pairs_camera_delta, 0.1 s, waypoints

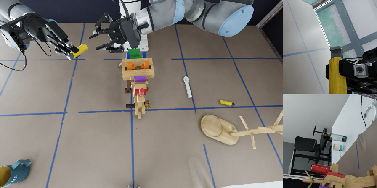R -243 -152 431, 82 57 6, -35 41 84, 22. L -175 -198 452, -94 26 21, -34 -69 -64, 42. Camera 703, 5 -41 -91

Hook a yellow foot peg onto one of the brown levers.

R: position x=+0 y=+0 z=+1 rotation rx=-0.2 ry=-0.2 rz=-0.1 grip=-22 | L: position x=-48 y=+25 z=-3 rotation rx=-0.1 ry=-0.6 rz=+0.1 grip=+1
